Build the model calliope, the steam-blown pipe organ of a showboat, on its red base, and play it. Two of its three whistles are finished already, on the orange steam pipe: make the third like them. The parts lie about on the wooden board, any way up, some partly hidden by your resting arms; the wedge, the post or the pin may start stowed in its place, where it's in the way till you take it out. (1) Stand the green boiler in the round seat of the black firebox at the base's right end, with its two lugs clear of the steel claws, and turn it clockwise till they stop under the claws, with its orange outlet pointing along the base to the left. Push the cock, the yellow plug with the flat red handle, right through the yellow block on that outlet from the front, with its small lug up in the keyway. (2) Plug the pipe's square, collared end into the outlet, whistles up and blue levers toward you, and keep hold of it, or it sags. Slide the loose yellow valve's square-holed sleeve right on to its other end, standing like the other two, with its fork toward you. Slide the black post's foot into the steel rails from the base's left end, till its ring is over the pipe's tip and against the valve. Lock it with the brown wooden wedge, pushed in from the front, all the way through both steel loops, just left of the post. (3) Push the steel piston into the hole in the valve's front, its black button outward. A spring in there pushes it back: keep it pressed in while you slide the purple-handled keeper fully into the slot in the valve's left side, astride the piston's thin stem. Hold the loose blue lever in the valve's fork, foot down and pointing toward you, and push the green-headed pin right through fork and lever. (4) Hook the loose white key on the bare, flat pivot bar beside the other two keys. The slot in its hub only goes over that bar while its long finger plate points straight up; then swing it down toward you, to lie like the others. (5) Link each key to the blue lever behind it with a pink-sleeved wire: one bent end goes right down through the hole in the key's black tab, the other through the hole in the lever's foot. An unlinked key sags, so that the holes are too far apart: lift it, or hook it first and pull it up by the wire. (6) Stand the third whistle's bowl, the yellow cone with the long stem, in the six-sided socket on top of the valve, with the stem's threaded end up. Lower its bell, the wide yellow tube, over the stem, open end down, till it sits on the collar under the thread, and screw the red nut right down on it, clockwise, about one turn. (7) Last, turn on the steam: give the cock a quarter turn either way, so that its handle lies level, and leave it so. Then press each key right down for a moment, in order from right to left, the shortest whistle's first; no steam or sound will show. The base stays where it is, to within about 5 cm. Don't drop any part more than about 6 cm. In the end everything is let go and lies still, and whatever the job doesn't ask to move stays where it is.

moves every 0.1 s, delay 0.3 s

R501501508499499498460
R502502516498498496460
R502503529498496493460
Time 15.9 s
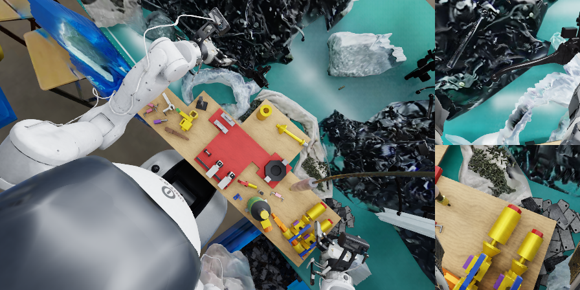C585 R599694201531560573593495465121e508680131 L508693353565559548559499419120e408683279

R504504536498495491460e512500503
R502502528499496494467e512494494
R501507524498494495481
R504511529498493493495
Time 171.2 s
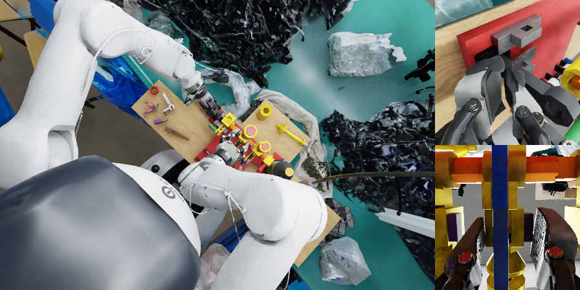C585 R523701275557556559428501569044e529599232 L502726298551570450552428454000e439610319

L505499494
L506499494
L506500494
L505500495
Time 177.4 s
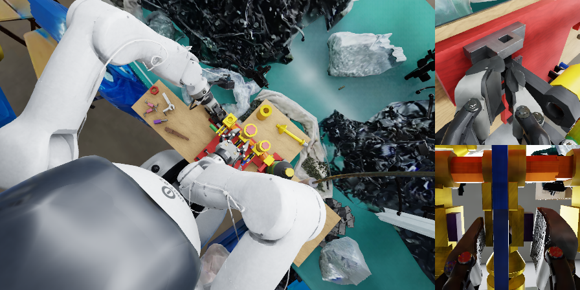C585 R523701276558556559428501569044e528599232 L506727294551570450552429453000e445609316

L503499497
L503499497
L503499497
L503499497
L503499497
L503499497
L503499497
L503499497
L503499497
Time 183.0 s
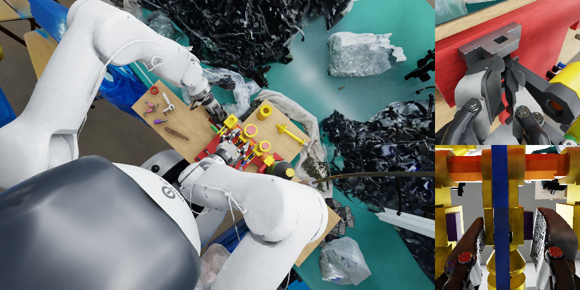C585 R523701276557556560427501569044e529599231 L507726293551570450552429453000e445609315

L503500497
L502499498
L502499498
L502499498
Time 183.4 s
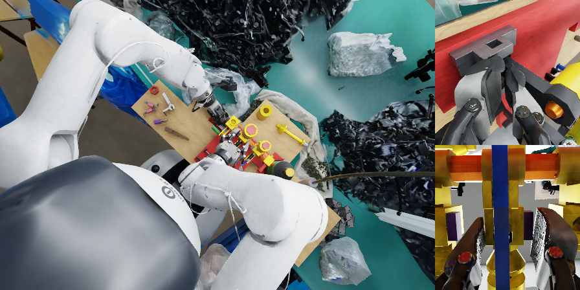C585 R523701276557556560427501569044e529599231 L509726291551570450552429453000e446610315

L502500498
L502500498
L502499498
L502499498
L502500498
L502500498
L502499498
L502499498
R500500500500500500514 L502500498
R500500500500500500508 L502500498
R500500500500500500506 L502499498
L502499498
L501500499
L501500499
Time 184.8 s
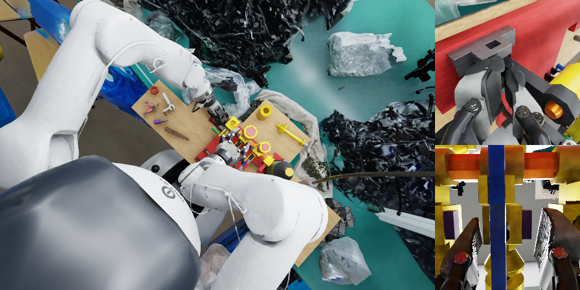C585 R524701276557556560427501569052e529599231 L509726291551570450552428453000e446610315

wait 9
L497495502
L494491506
L491488510
L489490513
L492494509
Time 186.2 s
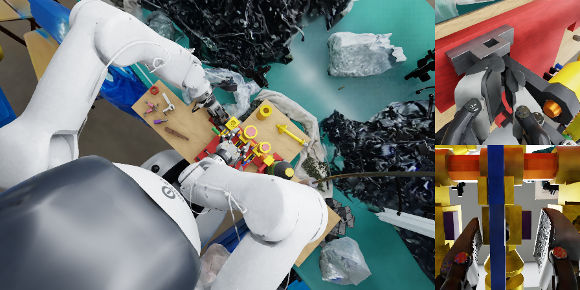C585 R523701276557556560427501569051e529599231 L509725291551569449552428454000e446609315

L495498505
L497500502
L497501503
L498501503
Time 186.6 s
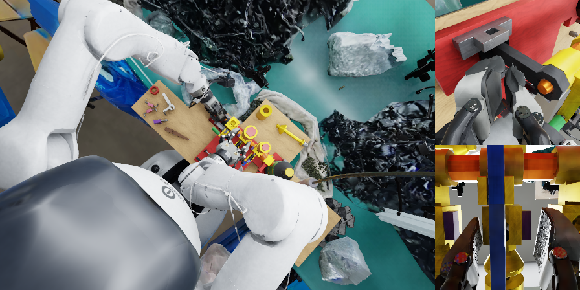C585 R523701276557556560427501569051e529599231 L506722294551569449551428454000e444606316

L497501503
L497501503
L498501503
L498501503
L498501503
L498501503
L498501503
L498501502
L498500502
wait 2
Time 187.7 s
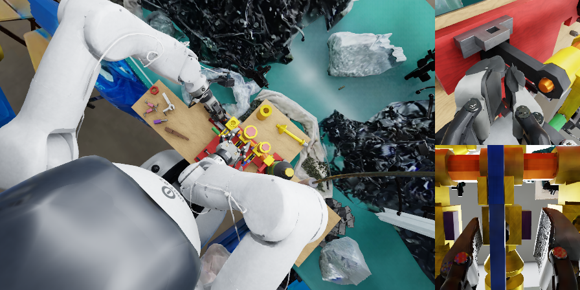C585 R523701276557556560427501569051e529599231 L506722294551569449552428453000e443606316

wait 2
R495495495 L495502498501503499540
R490490490 L491503495501505498540
R491493492499498503500 L486504492501508496538
R495498496498497505500 L482505490502511495518
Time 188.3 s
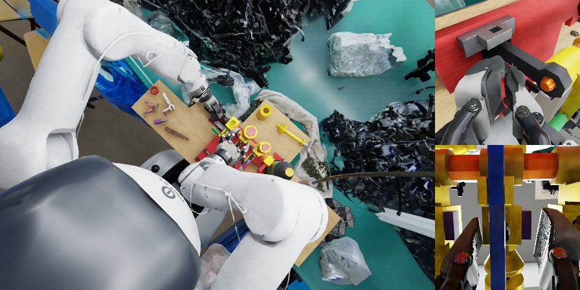C585 R523701275557556560427501569051e529598231 L505722294551570449551428453004e443606316

R499499497497497508500e509483488 L477505488503513494506
R498499496496496510500e513480483 L475504487503515493500
R498497495495495512500 L476503487503516493500e489504506
R498497493493494515500 L478501488503516493500e485505508
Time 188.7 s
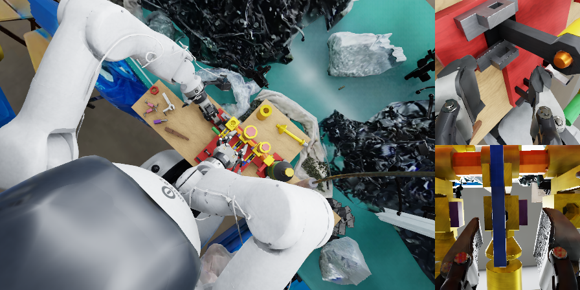C585 R520699273552561560425498567051e531595229 L499723291548568445539427444046e443606316

R497496492493493516500 L483497488502515492500
R498495492493494515500 L484496488502516491500
R498495490492495515500 L485495490503516491500
R498493490492495515500 L486494491503516492500e483500507
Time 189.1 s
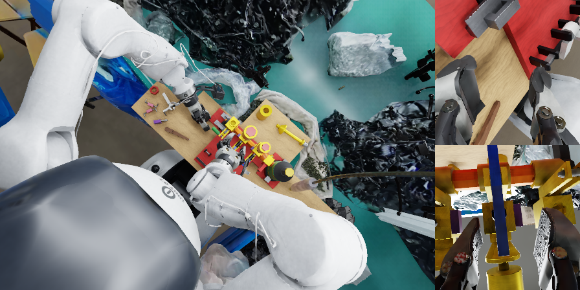C585 R517699271533575558421489560051e538587219 L489724287541566437517427434046e440607318

R498491487491495514500 L489491492502516492500e481500508
R497490486490495514500 L491490493502515491500
R498485484489497514500e511489464 L491490492503516491500
R501481482489498513500e508490464 L492489493503516491500
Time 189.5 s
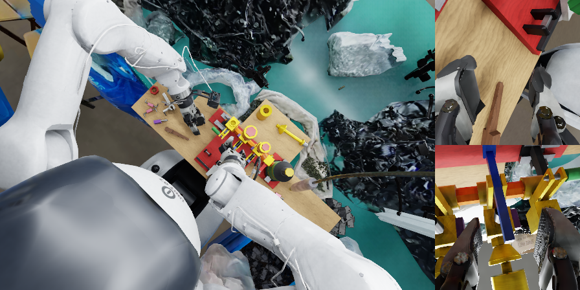C585 R515697266509586549419478554051e546580204 L482723283532565431491430429046e436607320

R504476479490501509500 L495490495502514492500
R508474477490503505500 L496491496502512494500
R507475478490503504500 L497492496502511495500
R510476479492505501500 L498492497501510494500
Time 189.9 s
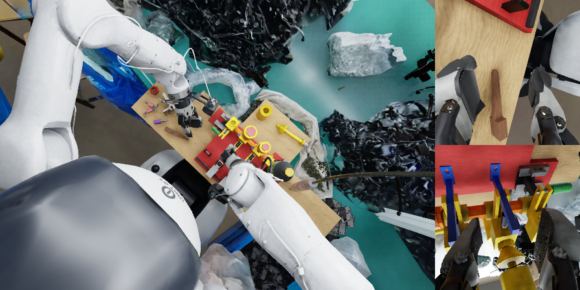C585 R513692257489594533421472554051e549575191 L477719280523565428466436431046e431606321

R514474480493507499500 L497492498501510494500
R513473478493507498500 L497492498502511494500
R509484488496504499500 L500494498501506496500
R511485488497504498500 L500494498500506496500
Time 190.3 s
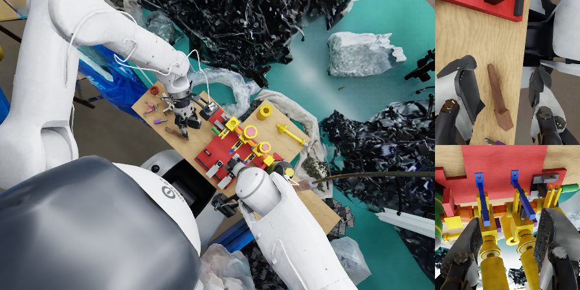C585 R516682248487597520425477562051e547569180 L474717279516566427451441436046e429604322

R516480482496507496500 L497494498501509495500
R519475479496509495500 L498493498502511494500
R511485488497505497500 L500495498501506497500e506493497
R513486489498505497500e479487488 L500495499501506497500e508493497
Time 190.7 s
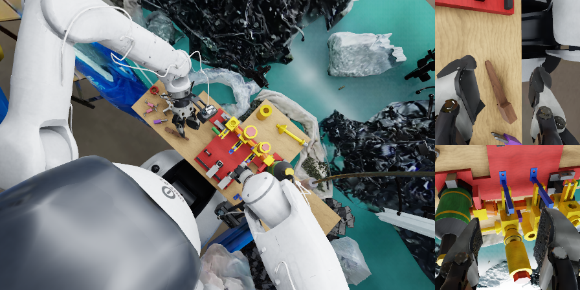C585 R521674241491599514430484569051e543565172 L473715279511567426440446442046e428604322

R519482483497508496500e472484484 L496496501502510496500
R526478480497510494500 L496494500502511494500
R515487488498506496500 L500495499501506496500
R516488489499506496500e476490491 L500496499501506496500e508493496
